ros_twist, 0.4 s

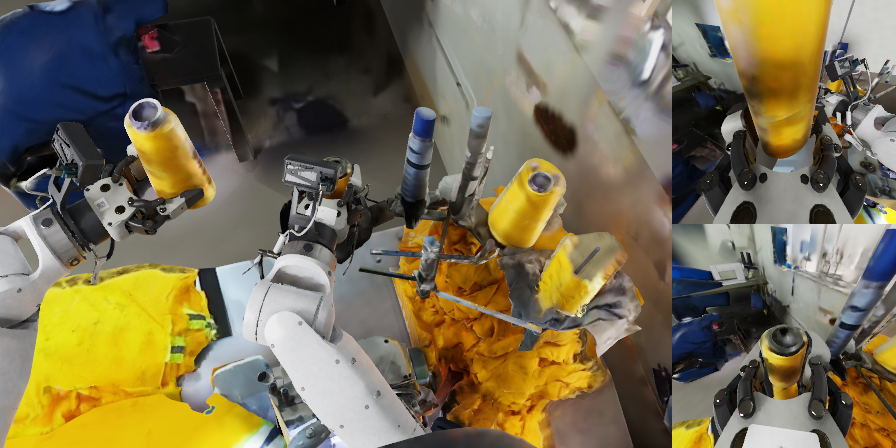R 625 -90 381, 89 -46 -6, -46 -89 0, 47. L 607 122 472, 42 -91 0, -91 -42 0, 73. Camera 167 18 1061, 48 -11 -87, -22 -98 0

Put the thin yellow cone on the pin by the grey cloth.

right_twist: {linear: {x: -0.001, y: 0.002, z: 0.120}, angular: {x: 0.00, y: 0.00, z: 0.00}}
right_gripper: {position: 0.002}
left_twist: {linear: {x: 0.000, y: 0.000, z: 0.001}, angular: {x: 0.00, y: 0.00, z: 0.00}}
left_gripper: {position: 0.033}
